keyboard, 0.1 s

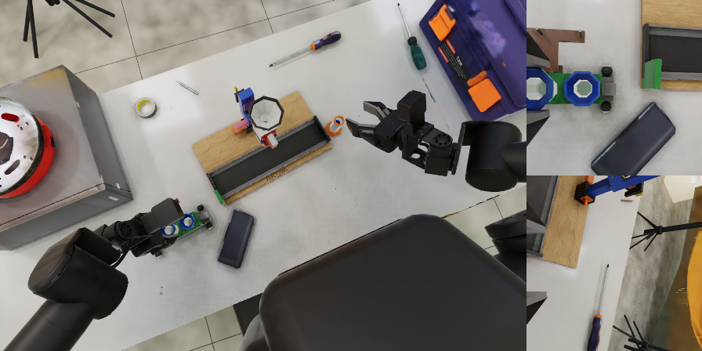R 236 703 287, -58 53 62, 73 0 68, 55. L -241 766 9, 22 97 12, 49 -1 -87, 40. Camera 893, 0 98 19, 100 0 0

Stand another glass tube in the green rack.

L> f2 x40
